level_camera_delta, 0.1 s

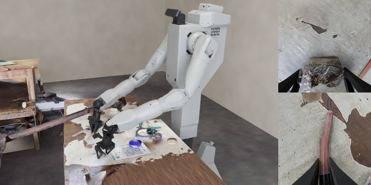R -329 932 1707, -12 79 -60, -97 2 22, 17. L -225 931 1416, -27 96 7, 64 12 76, 70. Camera 948, 0 34 94, 100 0 0

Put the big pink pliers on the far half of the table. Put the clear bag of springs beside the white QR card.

R497496496500500501522 L496495502500500501518
